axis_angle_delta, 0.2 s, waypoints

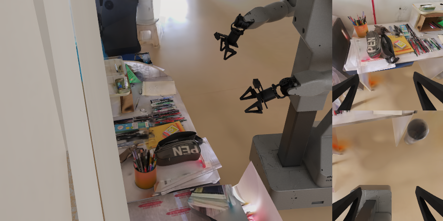R 448 -205 219, 40 1 -92, 1 -100 -1, 89. L 453 298 251, 90 0 -44, 0 -100 0, 89. Base. Head 0 31. Camera 959 1771 1469, -7 -77 -64, -100 9 0

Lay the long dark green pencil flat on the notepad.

right position: 0.0 0.0 0.0
left position: 0.0 0.0 0.0; gripper: 8.9
base: 0.9 0.4 0.2
